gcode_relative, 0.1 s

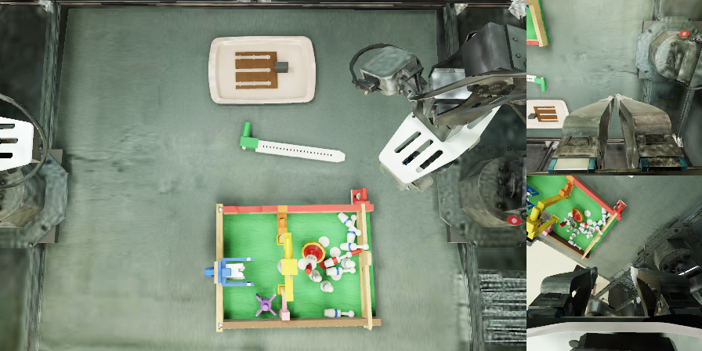R -10 -216 325, -21 -9 -97, 62 -78 -6, 42. L 0 294 338, 0 0 -100, -1 100 0, 0. Camera -116 -4 858, 18 -2 -98, 0 -100 2

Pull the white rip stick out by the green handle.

T1 G91 G1 X0.2 Y-14.8 Z3.0 A0.2 B-2.4 C-6.2 S42.8
